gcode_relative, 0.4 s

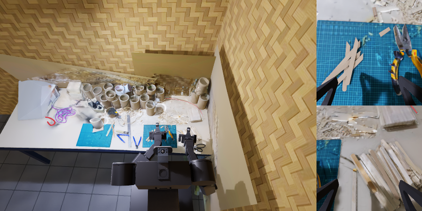R 410 -224 70, 71 -6 -70, -8 -100 0, 100. L 424 25 68, 49 1 -87, 3 -100 1, 97. Camera -193 19 1435, 56 0 -83, -1 -100 -1

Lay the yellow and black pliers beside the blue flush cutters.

T1 G91 G1 X-0.3 Y-0.9 Z0.0 A0.0 B0.0 C0.0 S99.7
T2 G91 G1 X0.1 Y-2.6 Z0.9 A0.3 B0.2 C-0.7 S98.0
